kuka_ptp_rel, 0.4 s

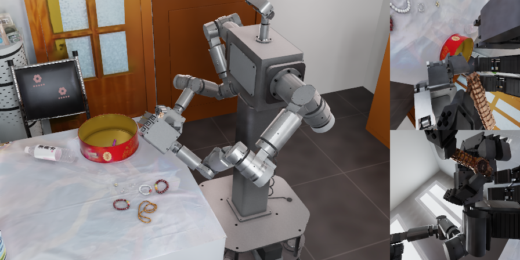R joints -103 120 -135 114 157 60 128, 428 22 260, 22 70 68, -25 -63 73, 74, tips -58 -51 145, -86 -144 146, -52 -147 140, -5 -90 64. L joints -143 -75 -146 -75 -89 -83 -5, 465 31 256, -23 -80 -55, 88 -41 24, 20, tips -57 92 119, -59 120 117, -30 130 118, -11 105 32. Torso joints 14. Base. Camera 819 1499 1271, -28 -78 -56, -94 33 0

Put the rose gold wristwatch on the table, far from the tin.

R: PTP_REL {A1 0.04, A2 0.00, A3 -0.06, A4 0.01, A5 0.02, A6 0.00, A7 -0.31}
R: GRIP(99.5)
R: SET_thumb({thumb_x -0.7, thumb_y 8.9, thumb_z 3.3})
R: SET_index({index_x -2.5, index_y -4.0, index_z 0.5})
R: SET_middle({middle_x -12.1, middle_y -21.1, middle_z 3.7})
L: PTP_REL {A1 0.00, A2 -0.04, A3 0.00, A4 0.00, A5 0.00, A6 0.04, A7 0.11}
L: GRIP(17.8)
